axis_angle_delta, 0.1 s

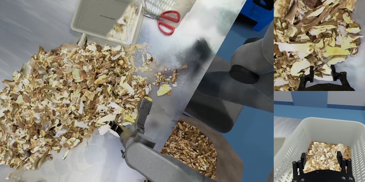R 459 -337 312, 93 25 -29, 26 -97 1, 71. L 316 486 29, 36 2 -93, -93 -6 -36, 39. Camera 298 376 768, 4 -7 -100, -86 -50 1

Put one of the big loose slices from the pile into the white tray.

left position: 0.0 0.0 0.6; rotation: -0.38 -0.92 -0.09 0.1; gripper: 0.0
